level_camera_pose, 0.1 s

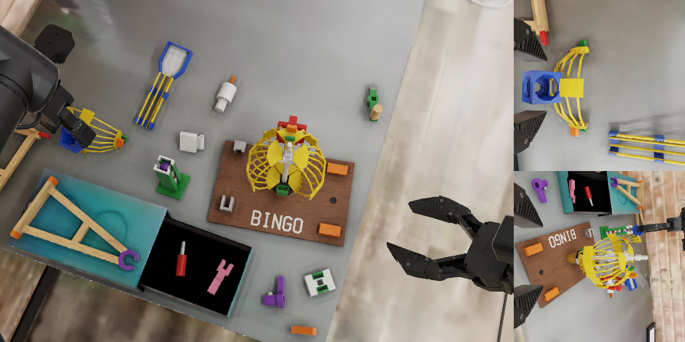R 229 832 199, -70 57 43, 53 1 85, 72. L -352 938 406, 0 100 1, 90 0 -44, 62. Camera 1013, 0 94 33, 100 0 0
R557708300430557543553501585072 L412735351500600501590500456062

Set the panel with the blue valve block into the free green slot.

L412735351500600501589501455062
